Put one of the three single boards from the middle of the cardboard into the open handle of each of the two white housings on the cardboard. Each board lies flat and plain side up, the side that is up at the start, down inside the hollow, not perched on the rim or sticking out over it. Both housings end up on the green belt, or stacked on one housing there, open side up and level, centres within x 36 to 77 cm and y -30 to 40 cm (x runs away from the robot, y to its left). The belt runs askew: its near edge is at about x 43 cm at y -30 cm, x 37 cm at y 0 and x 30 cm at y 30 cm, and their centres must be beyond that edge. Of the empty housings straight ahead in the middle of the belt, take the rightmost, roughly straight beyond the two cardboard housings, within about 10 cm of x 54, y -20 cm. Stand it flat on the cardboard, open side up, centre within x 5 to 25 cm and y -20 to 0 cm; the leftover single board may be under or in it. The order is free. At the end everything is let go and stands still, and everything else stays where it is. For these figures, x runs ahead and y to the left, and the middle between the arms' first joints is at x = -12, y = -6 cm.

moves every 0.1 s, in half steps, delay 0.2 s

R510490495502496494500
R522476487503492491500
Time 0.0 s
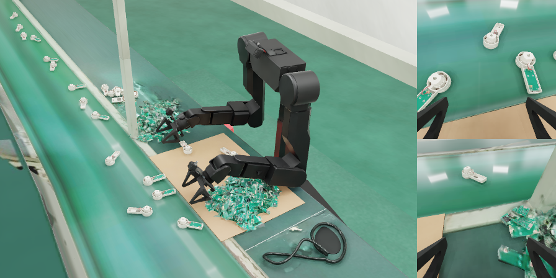C535 R442794685414539467465503594099e551789737 L477790581424560475468499595099e586789606

R544442473507482481481
R564422464513474469481
R578414454517470470474
R582414443518466474486
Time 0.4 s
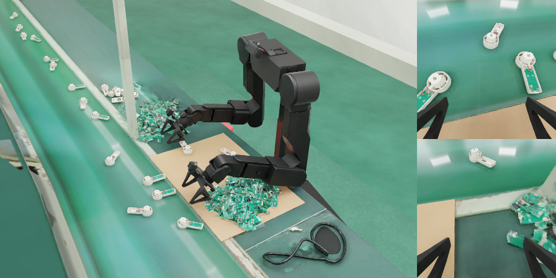C535 R453793682430562464457504590079e549789737 L477790581424560475468499595099e586789606

R593446438520464473476
R596472439523466472485
R602490437526466469478
R600492440535458474487e077260605
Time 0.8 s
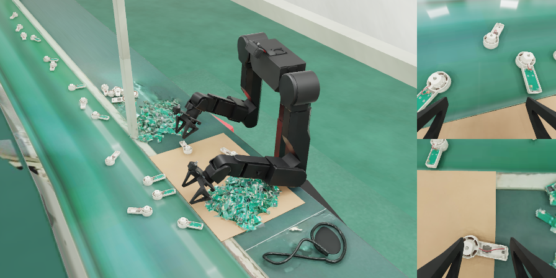C535 R472786671458583463441506580048e533785739 L477790581424560475468499595099e586789606

R608506465554454475492e061198491
R642532472566452464500e137200375
R655566494582454462500e224234317
R640584519594454468500e300272289
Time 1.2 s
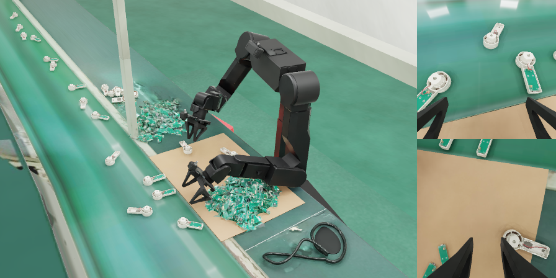C535 R484780655475587458427512568034e498769743 L477790581424560475468499595099e586789606

R606586525585462482500e378334303
R575572506561468496500e445406327
R533542486523480506500
R522526487
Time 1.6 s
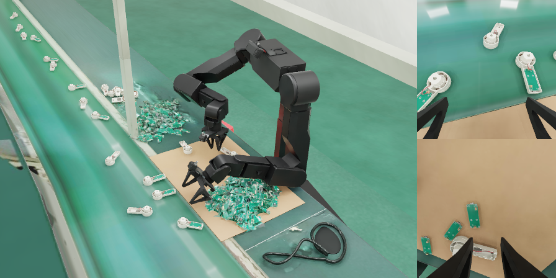C535 R508792654501600494415504552034e469742718 L477790581424560475468499595099e586789606

R518516496
R517508495e502500482
R513502494e500496483
R508498495
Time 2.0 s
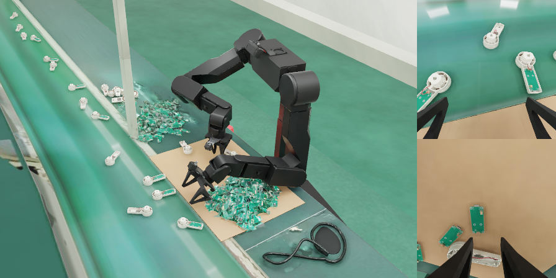C535 R510797652500600500413500549034e468739708 L477790581424560475468499595099e586789606

R503492491
R503492491
R503492491
R503492491
R503492491
R503492491
R503492491
R501494492
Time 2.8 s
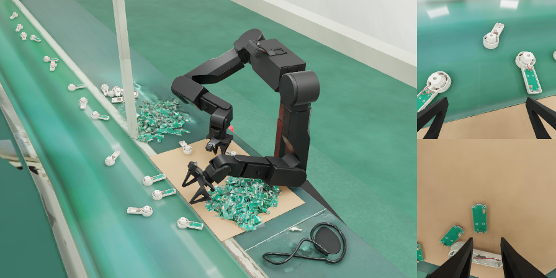C535 R511797653501600501413500548034e468739707 L477790581424560475468499595099e586789606

R499496496
hold
hold
R502508490
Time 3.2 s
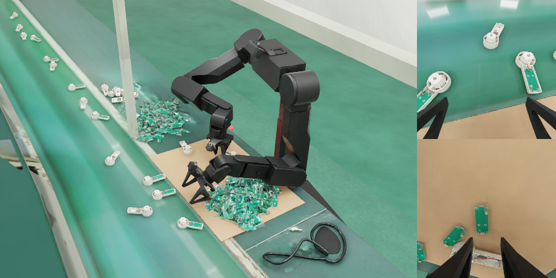C535 R511797652500600501412500548034e468739706 L477790581424560475468499595099e586789606

R502518484
R501518485
R502522494e499492485
R507526498e499492485
R499520497
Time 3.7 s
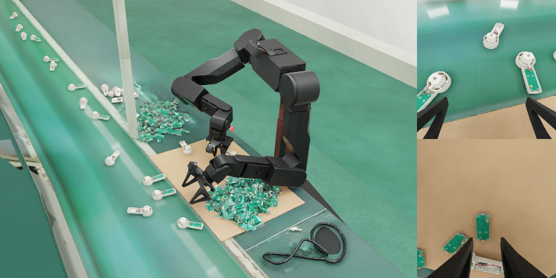C535 R512799650501600499412501548034e469739704 L477790581424560475468499595099e586789606

R493516495
R496518499
R502520501e501500492
R504522501e501500492
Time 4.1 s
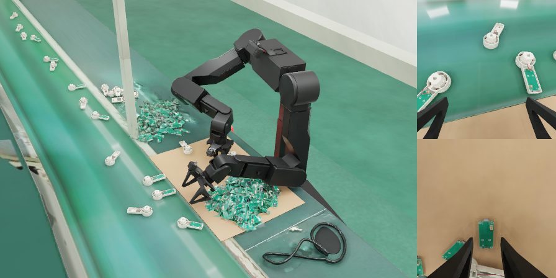C535 R511802649499600499412500547034e469739703 L477790581424560475468499595099e586789606

R500514500
R494506498
R498504499
hold
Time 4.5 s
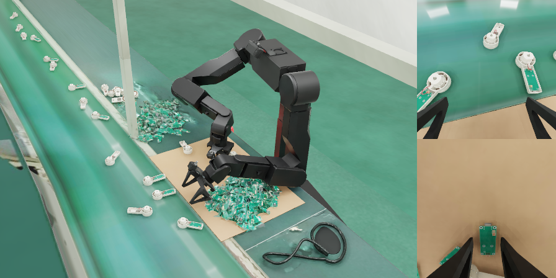C535 R512805649500600500412500547034e469739702 L477790581424560475468499595099e586789606

hold
R498502499502500501495
R498502499500500500495
R498502499500500500492
R497502501500500500492
R497502501500500500492
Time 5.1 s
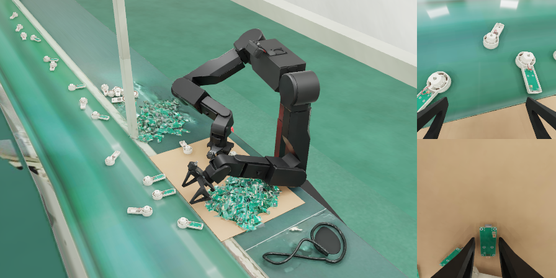C535 R512805649500600500412500547028e469739701 L477790581424560475468499595099e586789606

R497502501502502501492
R497502503502502501492
R497502501500500500492
R497502501500500500495
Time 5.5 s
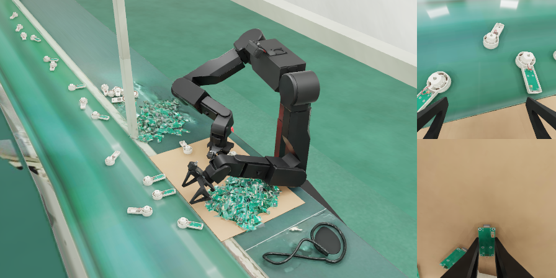C535 R512805649500600500412500547018e469739701 L477790581424560475468499595099e586789606

R497502503502502501495
R497486503502502501506
R497472501
R499450497
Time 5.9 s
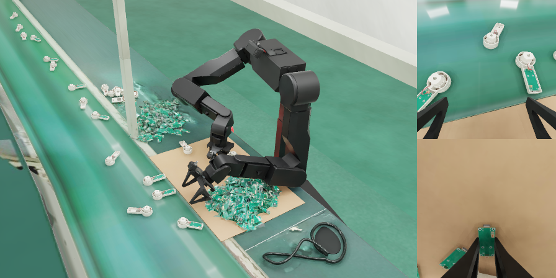C535 R511804649500600501412499548018e468737701 L477790581424560475468499595099e586789606

R505438498
R506456496496496499500
R506480496
R509498503
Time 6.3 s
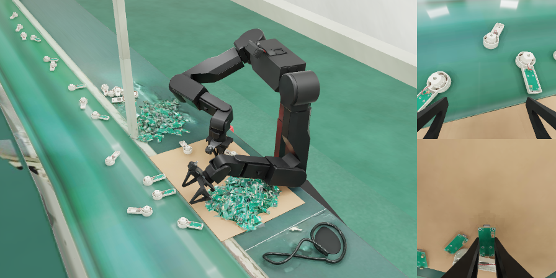C535 R510797649499600502412498548018e467733699 L477790581424560475468499595099e586789606

R509500503
R508500503
R508500503
R508500503
R508500503
R508500503
R508500503
R506500502
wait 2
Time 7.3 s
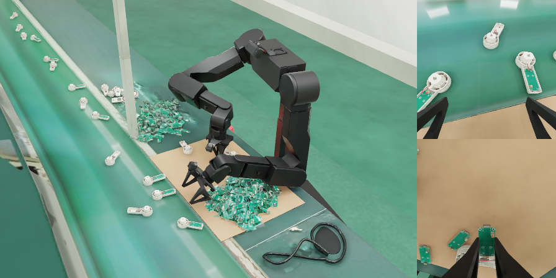C535 R511795648499600501412499547018e466732699 L477790581424560475468499595099e586789606

hold
R502494501501492498500
R501490503501486498500
R502484513500470500500
R496480524499456504500
R492484540501450504500e476426515
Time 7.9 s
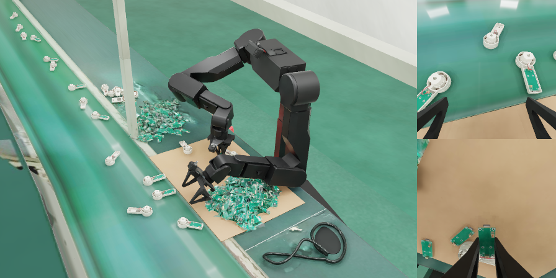C535 R513794648501600500408501539018e466730699 L477790581424560475468499595099e586789606

R492492546501448504500e477428517
R492494546502446507500
R494498545501448504500
R496502545501446503500
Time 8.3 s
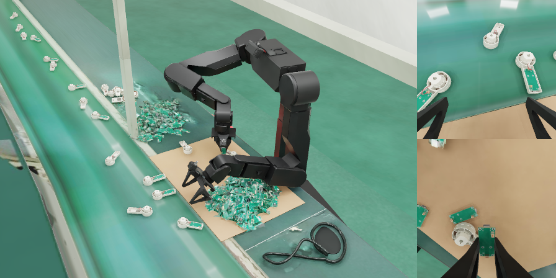C535 R516792654502600500400502501018e462719700 L477790581424560475468499595099e586789606

R493500544501448504500
R490502541502450507500e491486537
R494506540502450505500e493504544
R499512533501466498500
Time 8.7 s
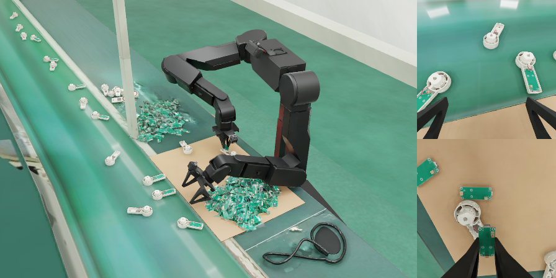C535 R517792661500600500408500460018e461712702 L477790581424560475468499595099e586789606

R501518526501470498500
R496518518502480501500e500524530
R488514510502490505500e502534537
R491512501
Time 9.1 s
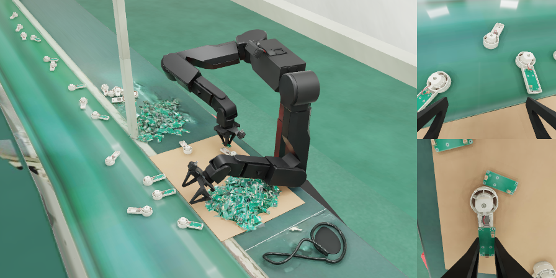C535 R519793666501600500424501435018e460712706 L477790581424560475468499595099e586789606

R492512504
R487506502
R487506502
R489506502
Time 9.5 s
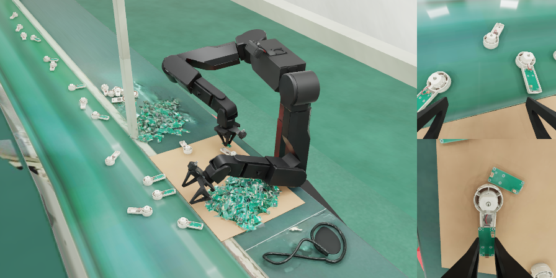C535 R519794667501600500427501432018e460715709 L477790581424560475468499595099e586789606

R489506502
R489506502
R487506502
R489506502
R491504501
R491504501
R493504502
R493504502
R493504502
R493504502
R493504502
R493504502
R496502501
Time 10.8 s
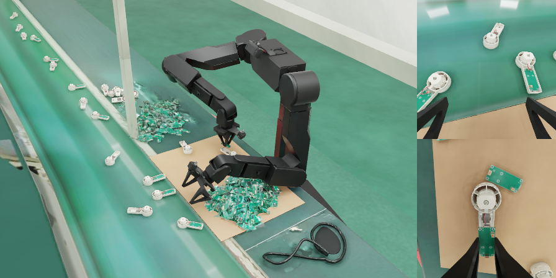C535 R518794667500600500426500433018e460715710 L477790581424560475468499595099e586789606

hold
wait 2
R501508503
R501516503
R502514505e503530520
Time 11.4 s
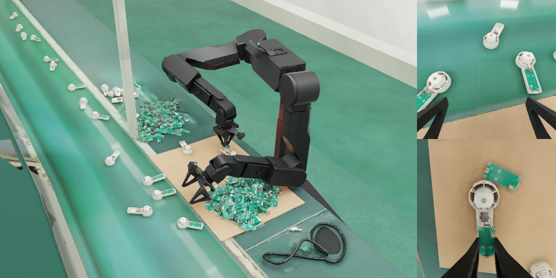C535 R518794667499600500426500433018e460716711 L477790581424560475468499595099e586789606

R502514507e506534525
R503516503
R499516502
R499516502
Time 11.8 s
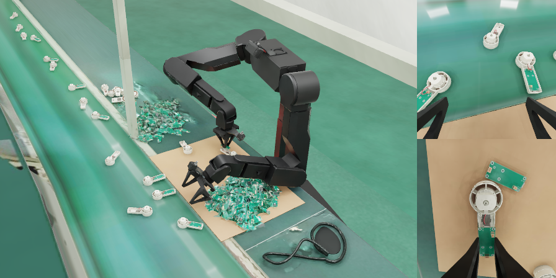C535 R518797668500600500426500433018e461720714 L477790581424560475468499595099e586789606

R503516503e506524513
R504512506e505520515
R504506501
hold
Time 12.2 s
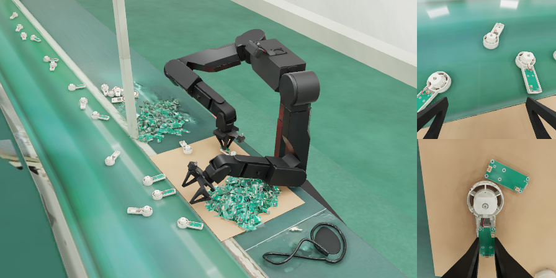C535 R518799668500600500426500433018e461723714 L477790581424560475468499595099e586789606

R496498499
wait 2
R497502497
R497506497
R497506497
R503504499
R504502499
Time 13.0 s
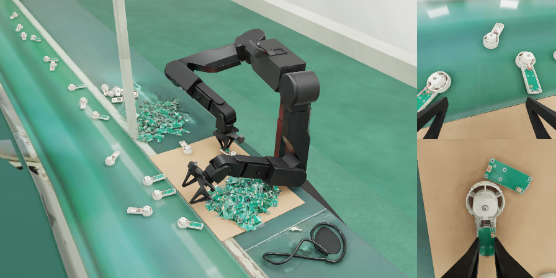C535 R517800668499600501425500434018e462724715 L477790581424560475468499595099e586789606

R504502499
R504502499
R504502499
R506502500
R506502500
R504502499
R504502499
R504502499
R506500500
R504500499
R508502501
R511504500
R511502500
R511502500
R508500501
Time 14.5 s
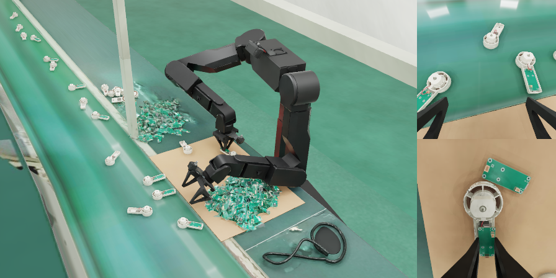C535 R518801667499600500425500434018e462725715 L477790581424560475468499595099e586789606

R508500501
R508500501
R508500501
R508500501
R508500501
R507500498
R503500497
hold
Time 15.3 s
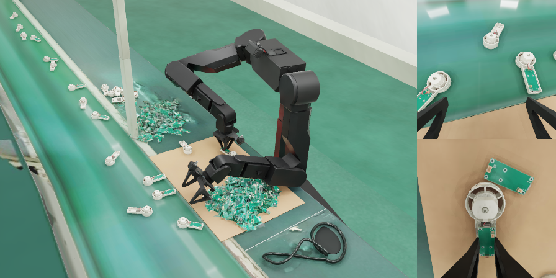C535 R518801668499600501425500434018e462725715 L477790581424560475468499595099e586789606

hold
hold
R502500501501498498519
R502500501501498498519
R500498500500500500513
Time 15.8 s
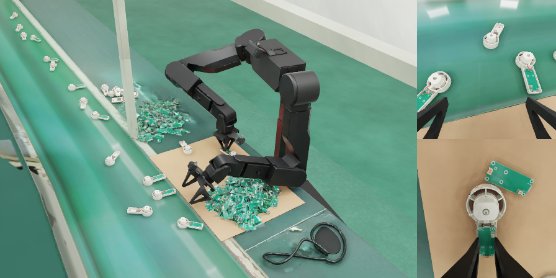C535 R518801668500600501426500433023e462725715 L477790581424560475468499595099e586789606

R498498499
hold
hold
hold
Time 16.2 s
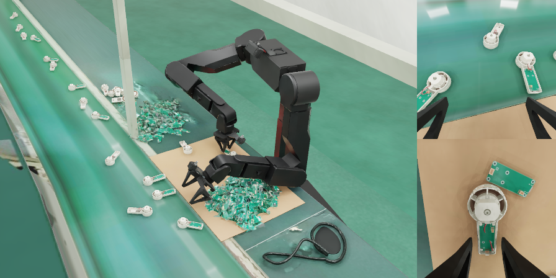C535 R519801668500600501426500433036e462725716 L477790581424560475468499595099e586789606

R501496498490500492500
R501494498482500485500
R490490505474504478507
R485486505468506471507e510502625
R483488505476508479505e514510607
R489498502484510486500
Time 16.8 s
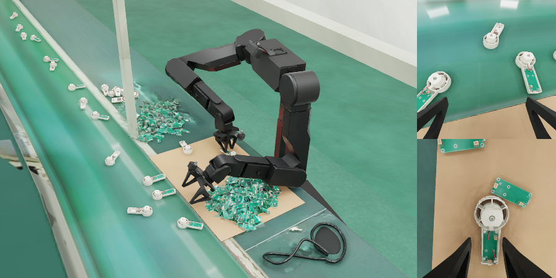C535 R521800666515598486428501431040e462724723 L477790581424560475468499595099e586789606

R494502500493504495500
R485500501
R486502503
R487504506
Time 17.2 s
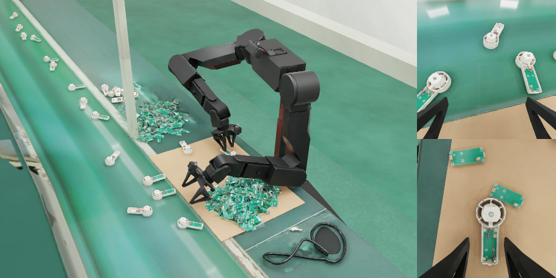C535 R521798666524594475427500432043e464726735 L477790581424560475468499595099e586789606

R487504506
R487504506
R488504504
R488504504
R490502503
R492502504
R492502504
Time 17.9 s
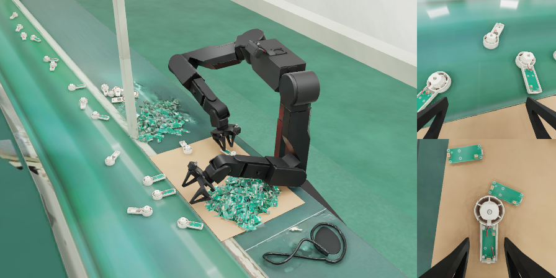C535 R520798666523594475426500433043e464725735 L477790581424560475468499595099e586789606

R492502504
R493502502
R493502502
R495502502
R496500501
R496500501
hold
hold
R497502501
R497502503
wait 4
R497512501
R496524501
R499530502
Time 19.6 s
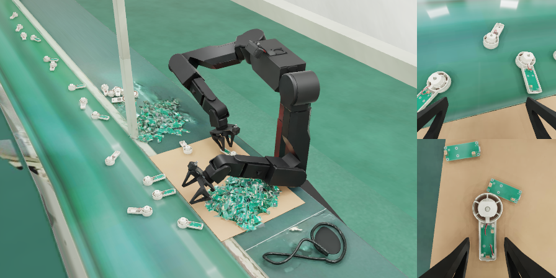C535 R520799666523594475425500433043e464726736 L477790581424560475468499595099e586789606

R501532504
R503524503e509522505
R504518501e509520505
R503506499501500498495
